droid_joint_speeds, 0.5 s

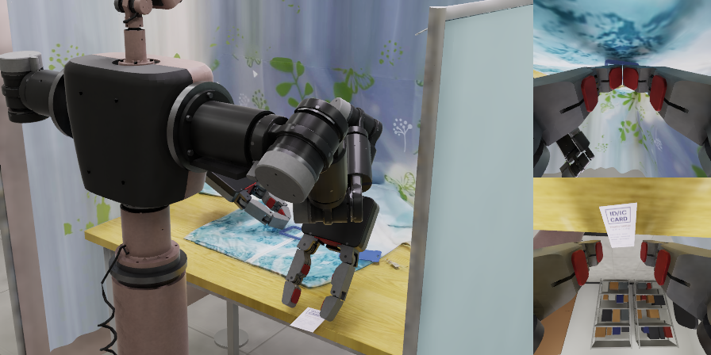R joints -55 106 -118 82 42 -148 -121, 175 -291 34, -61 -3 -79, 3 -100 1, 78. L joints -3 92 -128 31 -27 53 -87, 528 24 27, 15 -85 -50, 98 18 0, 3. Camera -843 -989 752, 74 59 -33, 62 -78 0

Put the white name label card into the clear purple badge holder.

[0.00, -0.10, -0.17, 0.04, 0.26, 0.08, 0.14, 0.26, 0.00, 0.00, 0.00, 0.00, 0.00, 0.00, 0.00, 0.97]
